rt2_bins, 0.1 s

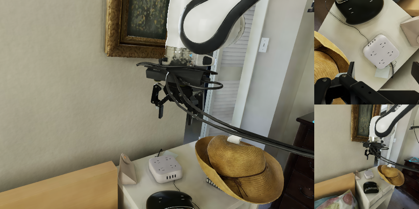R 644 0 254, 2 -4 -100, 99 10 1, 88. Camera 451 513 503, 42 -84 -34, -88 -47 6

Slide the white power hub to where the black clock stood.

0 128 128 128 128 127 128 1
